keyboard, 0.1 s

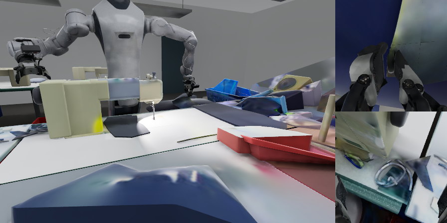R -615 78 819, 57 59 -57, -71 2 -70, 121. L 207 305 1648, 14 99 -5, -91 11 -39, 8. Camera 308, 0 27 96, 100 0 0

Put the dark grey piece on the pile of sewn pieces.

L> d2 f2 w5 x8
